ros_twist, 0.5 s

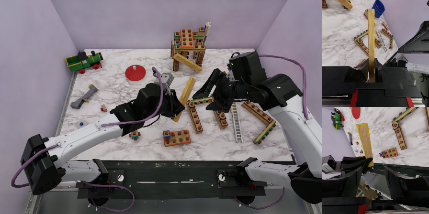R 228 -110 289, 46 46 -76, -27 -75 -61, 71. L 239 -32 227, 57 -72 -41, -49 -69 53, 16. Camera -107 49 848, 48 -1 -88, -1 -100 0

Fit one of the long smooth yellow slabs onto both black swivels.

right_twist: {linear: {x: -0.012, y: 0.012, z: 0.000}, angular: {x: 0.07, y: -0.04, z: 0.03}}
right_gripper: {position: 0.071}
left_twist: {linear: {x: -0.036, y: -0.005, z: 0.041}, angular: {x: -0.14, y: 0.04, z: -0.05}}
left_gripper: {position: 0.000}
